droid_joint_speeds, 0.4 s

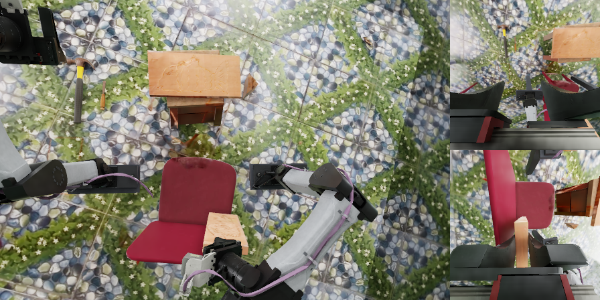R joints 136 94 91 -73 30 46, -187 -45 209, 20 51 -83, 98 -11 16, 24. L joints 11 85 111 -88 5 9, 269 353 324, 47 1 -88, 0 -100 -1, 87. Camera 3 23 865, 11 -14 -98, -1 -99 14

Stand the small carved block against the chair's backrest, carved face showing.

[-0.01, -0.01, 0.00, 0.01, -0.02, -0.02, 1.00, 0.00, 0.00, 0.00, 0.00, 0.00, 0.00, 0.00]
